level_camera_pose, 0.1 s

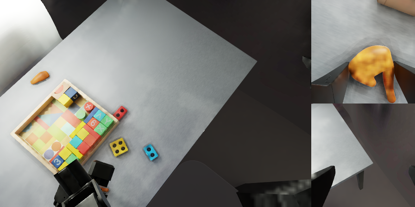R 371 447 279, -25 65 72, 94 -2 34, 86. L -184 718 -16, -29 95 9, 29 0 96, 48. Camera 733, 0 94 34, 100 0 0
R593612320475565572594498534086 L454679246471595509529500596048

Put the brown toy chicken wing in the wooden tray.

L454679246471595509529500596038
